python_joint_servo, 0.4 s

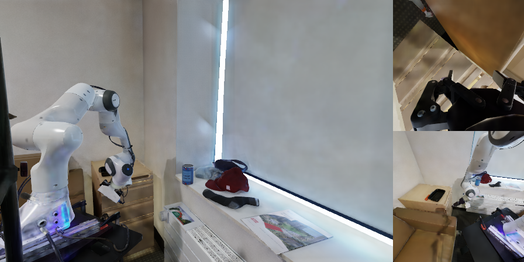R joints 18 50 -1 -121 115 135 -114, 467 265 -54, 19 73 -66, -39 67 63, 86. Camera -399 -800 540, 89 43 -13, 44 -90 2
arm.servo_j([0.311, 0.877, -0.012, -2.117, 2.010, 2.355, -1.996])
arm.gripper.move(0.086)

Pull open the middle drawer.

arm.servo_j([0.388, 1.054, -0.018, -1.960, 2.227, 2.412, -2.212])
